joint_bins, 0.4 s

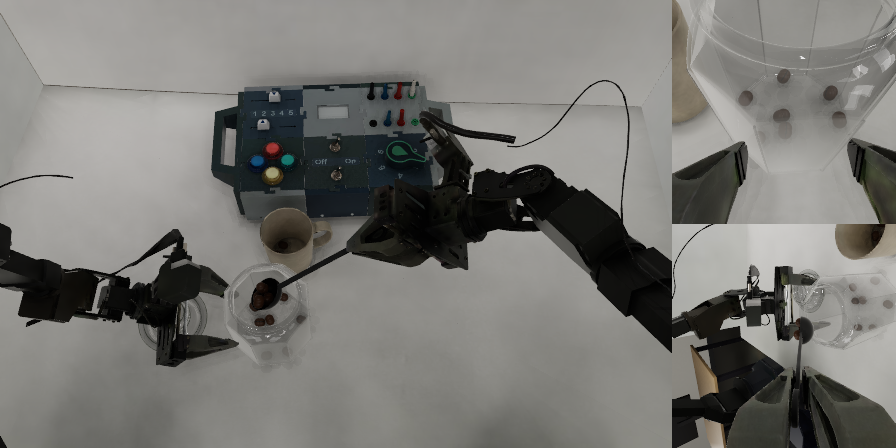R joints 19 -7 34 61 57 -15, 282 -30 278, 3 80 -60, 4 -60 -80, 3. L joints 5 26 50 -80 56 161, 270 147 56, 6 -80 -59, -100 -9 2, 66. Camera -4 -13 869, 47 1 -88, 3 -100 0

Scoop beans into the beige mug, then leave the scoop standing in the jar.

129 124 131 125 127 130 0 128 128 128 128 128 128 255
